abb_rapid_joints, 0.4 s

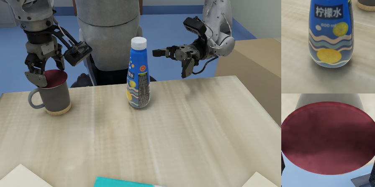R joints 9 -47 -34 -127 -9 27 62, 238 -149 115, 0 0 -100, 87 -50 -1, 85. L joints 123 -55 -84 -91 103 -34 60, 183 186 119, 50 -86 0, -86 -50 0, 120. Camera 797 45 478, -79 8 -61, 9 100 2
T_ROB_R: MoveAbsJ [9.1,-46.6,-34.3,-126.9,-8.6,26.9,61.6], vmax, fine, tool0;
T_ROB_R: g_MoveTo 85.1;
T_ROB_L: MoveAbsJ [123.3,-55.2,-83.7,-91.1,103.2,-33.8,60.2], vmax, fine, tool0;
T_ROB_L: g_MoveTo 119.7;

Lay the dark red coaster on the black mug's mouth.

T_ROB_R: MoveAbsJ [9.0,-46.9,-34.4,-126.9,-8.9,27.5,61.5], vmax, fine, tool0;
T_ROB_R: g_MoveTo 103.8;
T_ROB_L: g_MoveTo 120.2;
